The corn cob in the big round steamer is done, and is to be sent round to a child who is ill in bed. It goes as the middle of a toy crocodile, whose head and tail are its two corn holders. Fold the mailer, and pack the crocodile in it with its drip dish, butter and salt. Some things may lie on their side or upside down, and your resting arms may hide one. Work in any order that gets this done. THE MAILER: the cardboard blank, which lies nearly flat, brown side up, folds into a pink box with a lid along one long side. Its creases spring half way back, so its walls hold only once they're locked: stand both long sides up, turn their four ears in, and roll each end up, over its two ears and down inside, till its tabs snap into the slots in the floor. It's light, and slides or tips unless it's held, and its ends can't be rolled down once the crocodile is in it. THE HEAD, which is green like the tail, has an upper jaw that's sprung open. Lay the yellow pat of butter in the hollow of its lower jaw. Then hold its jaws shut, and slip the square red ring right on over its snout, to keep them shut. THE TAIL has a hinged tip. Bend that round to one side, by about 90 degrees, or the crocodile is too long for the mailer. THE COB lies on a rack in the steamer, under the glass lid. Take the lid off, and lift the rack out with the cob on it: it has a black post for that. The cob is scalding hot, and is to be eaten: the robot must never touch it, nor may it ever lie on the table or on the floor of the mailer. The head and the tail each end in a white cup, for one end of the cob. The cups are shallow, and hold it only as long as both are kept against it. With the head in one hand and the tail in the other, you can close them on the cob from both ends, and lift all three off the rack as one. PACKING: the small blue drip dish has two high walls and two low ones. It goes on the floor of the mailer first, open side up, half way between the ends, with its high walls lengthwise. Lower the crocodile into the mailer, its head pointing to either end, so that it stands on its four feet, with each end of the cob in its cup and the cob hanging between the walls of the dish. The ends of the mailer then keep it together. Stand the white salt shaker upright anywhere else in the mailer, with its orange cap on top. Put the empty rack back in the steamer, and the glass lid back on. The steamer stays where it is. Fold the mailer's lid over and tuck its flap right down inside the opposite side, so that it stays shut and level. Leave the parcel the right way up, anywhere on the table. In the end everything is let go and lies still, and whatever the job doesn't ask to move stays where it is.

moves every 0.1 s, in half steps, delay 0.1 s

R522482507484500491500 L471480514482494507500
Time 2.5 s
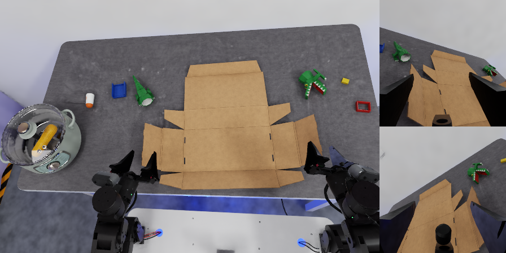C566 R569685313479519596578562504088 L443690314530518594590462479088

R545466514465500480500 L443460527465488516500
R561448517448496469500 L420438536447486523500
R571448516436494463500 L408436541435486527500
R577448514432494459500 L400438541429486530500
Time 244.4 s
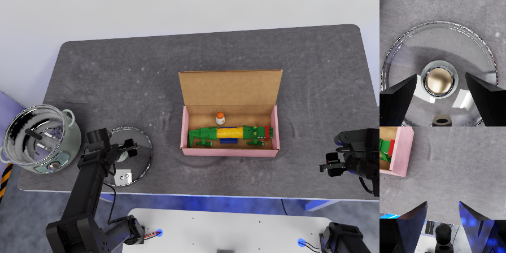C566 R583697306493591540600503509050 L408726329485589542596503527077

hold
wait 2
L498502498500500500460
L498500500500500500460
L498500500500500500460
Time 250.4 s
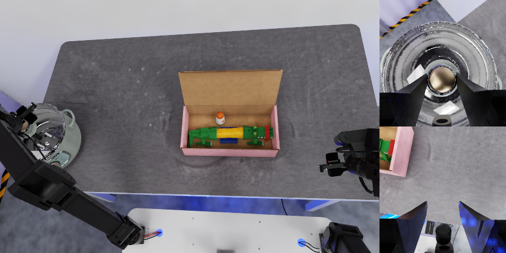C566 R583697306493591540600503509050 L334692343464589528566503575045

L496504504500500502490
L498504504
L500510502498500500490
L502514500496502498490
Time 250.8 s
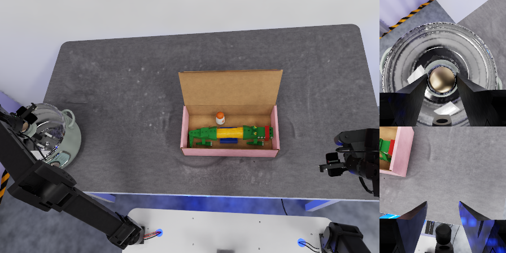C566 R583697306493591540600503509050 L334692343464589529566502575045

L504514500
L504514500
L504514500
L504512500494502498490
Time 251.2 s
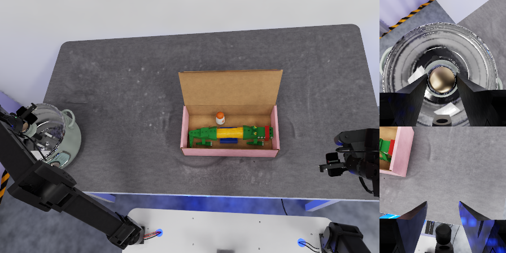C566 R583697306493591540600503509050 L334692343464588529565502576045

L504512500494502498490
L504514500494502498490
L504512500
L504512500
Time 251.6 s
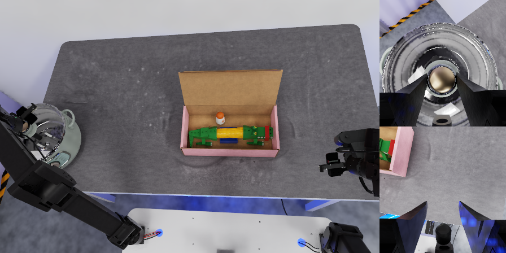C566 R583697306493591540600503509050 L334692343464589529565502576045

L504512500
L504512500
L504512500
L504512500
L504512500
L504510500
L504510500
L504510500
L504510500
R475484521506506502500 L504510500496502498520
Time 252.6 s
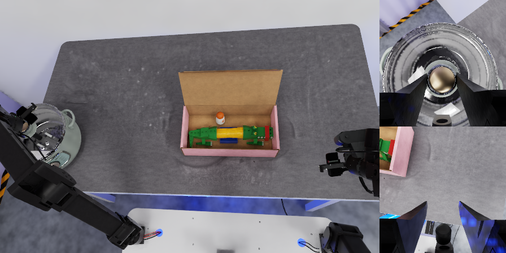C566 R583697306493591540600503509050 L334692343464589529565502576045

R450468543512512505500 L504510500496502498520
R427450568523526513500 L504508500498502498516
R418444580527536519500 L498494500
R410438589530544529500 L512464491506498498500
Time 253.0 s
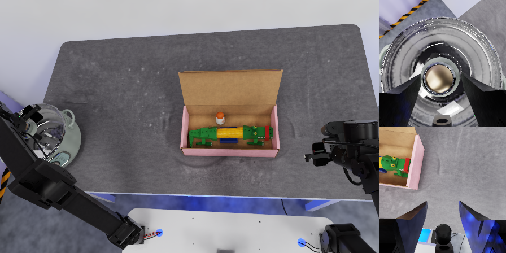C566 R571690314492587548600507504050 L335695343464590525567506574064

R411436591532548536500 L527436483508500498500
R409434591532552544500 L568438504508512494500
R407432591531554550500 L604456531508522492500
R407432593531554558500 L627480550505530488500
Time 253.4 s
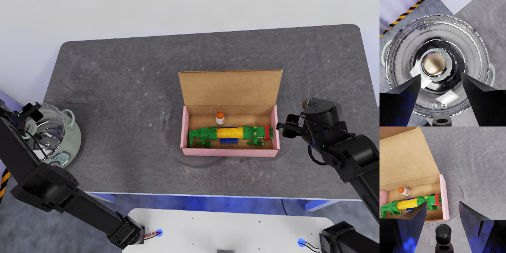C566 R551677333488572568591535479050 L347688343469591527572505569064

R407432593531554562500 L629488549503532486500
R407432591528552571500 L625486548503532486500
R407430591528550575500 L627486546503532488500
R410432589524546579500 L629488545503532488500
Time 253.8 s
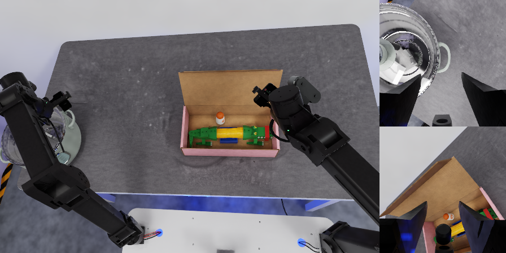C566 R535667347485556582564568465050 L369688351481594530585501553064

R412436585522544581500 L627486548503532486500
R430450582518538573500 L625492546501532486500
R448462579515534563500 L625496548499532486500
R478480575508522538500 L625510546499532486500
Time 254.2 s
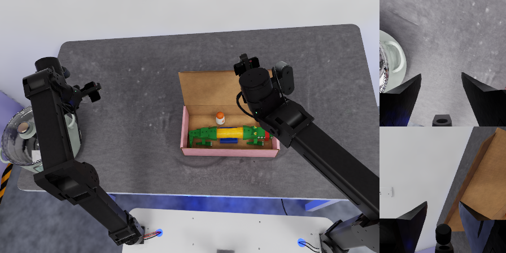C566 R518656364485535592511594466050 L398688361496596529596496528064

R496494570505510516500 L623522546499530484500
R504502544 L616536544497528486500
R501506518 L610548544497526486500
R494506504 L598556543499522486500
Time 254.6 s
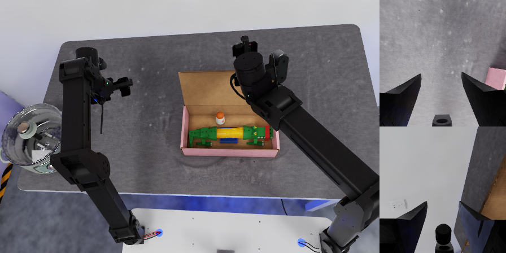C566 R518655373487532594502595468050 L419696368506597524599491510064

R496506504 L590562541499518486500
R496506504 L578560536499514488500
R496506504 L570554532499512488500
R496506504 L556540529499510490500
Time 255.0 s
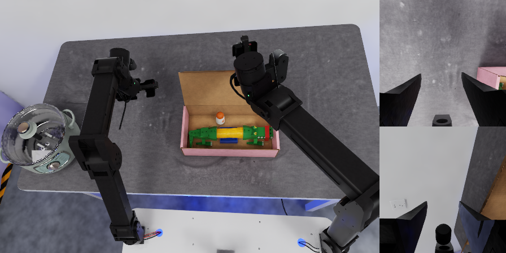C566 R518655373486532594502595468050 L437710373514597518599487496064

R496508504 L547534528499506490500
R496508504 L527510521504502492500
R496508504 L511492513506498492500
R496508504 L499484510506496492500
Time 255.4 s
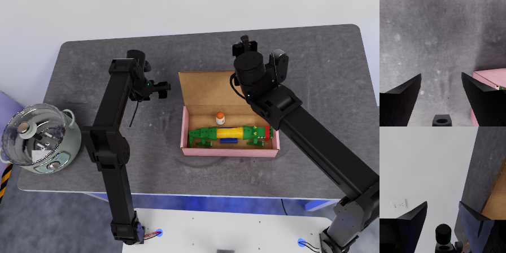C566 R518655373486532594502595468050 L445718376516598514598485490064

R496508504 L497484510506496494500
R496508502 L499484510506496494500
R498506502 L498484508506496494500
L498484508506496494500
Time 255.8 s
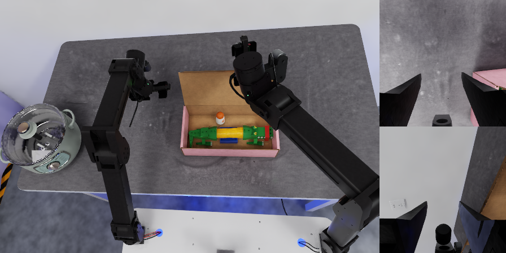C566 R517655373486532594502595468050 L445718376517598514598485490064

L498484508504496494500
L498486508504496494500
L498486508504496494500
L498488506504496494500
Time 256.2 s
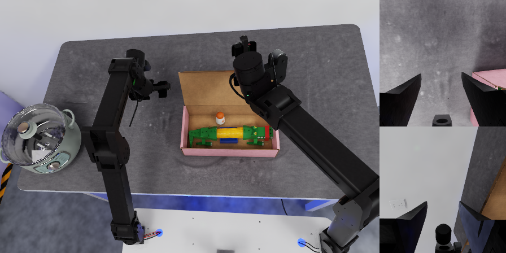C566 R517655373486532594502595468050 L445717376517598515598485490064

L498488506504496494500
L498488506504496494500
L498488506504496494500
L498488506504496494500
L498488506504496494500
L498488506504496494500
L498490506504496496500
L498492504
